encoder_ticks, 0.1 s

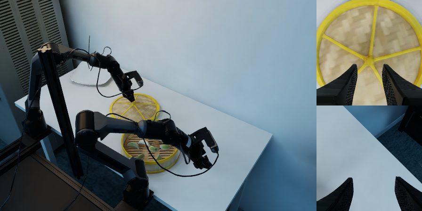R joints -43 53 -28 1 30 -2, 186 -459 164, 48 -42 -77, -66 -75 1, 57. L joints -31 110 -77 -4 40 4, 377 53 95, 31 -19 -93, -55 -83 -1, 35. Camera -473 -721 978, 63 45 -63, 58 -81 0
1554,2653,1725,2055,2389,2021,57,1693,3298,1167,1998,2498,2097,35

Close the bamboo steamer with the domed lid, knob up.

1554,2653,1725,2055,2389,2021,57,1691,3302,1164,2002,2491,2091,34
